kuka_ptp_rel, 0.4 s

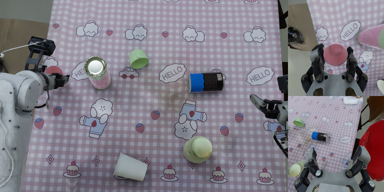R joints -97 -44 103 -118 -44 -3 48, 461 -350 210, 80 19 -56, 25 -97 3, 120. L joints 64 -77 -87 -84 74 -8 -71, 528 286 76, 49 -8 -87, -17 -98 0, 66. Camera 225 -11 924, 28 1 -96, 4 -100 0

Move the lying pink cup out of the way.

L: PTP_REL {A1 -9.47, A2 -0.78, A3 1.41, A4 13.98, A5 0.93, A6 -1.80, A7 4.42}
L: GRIP(59.8)
